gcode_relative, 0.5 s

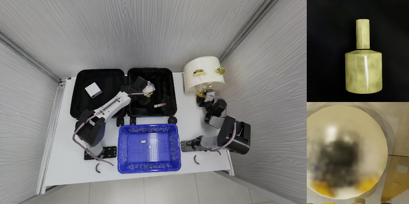R 341 -392 50, 90 10 -42, 11 -99 -1, 27. L 350 11 61, 23 -34 -91, -86 -51 -3, 58. Camera 58 1 881, 29 -5 -96, -7 -100 4

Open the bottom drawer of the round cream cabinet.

T1 G91 G1 X0.1 Y0.6 Z0.0 A0.0 B0.0 C0.0 S15.0
T2 G91 G1 X0.0 Y0.0 Z0.0 A0.0 B0.0 C0.0 S57.8
